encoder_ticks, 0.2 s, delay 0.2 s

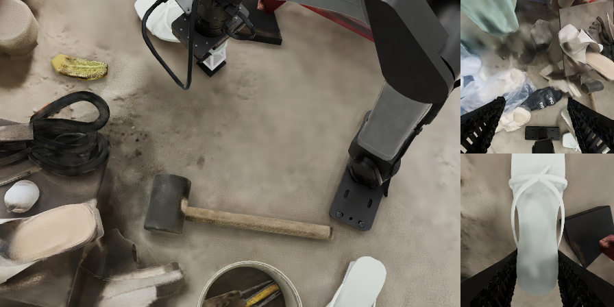R joints -12 97 67 -50 2 9, 326 -309 67, 15 -8 -99, -39 -92 2, 51. L joints 12 76 99 -85 6 10, 268 273 313, 48 0 -88, 1 -100 1, 94. Camera 148 27 761, 9 -24 -97, -92 -40 1
1907,3157,2809,1483,2075,2156,51,2189,2912,3176,1081,2120,2159,94

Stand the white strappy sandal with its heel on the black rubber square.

1906,3167,2791,1508,2074,2154,9,2189,2912,3176,1081,2120,2159,94
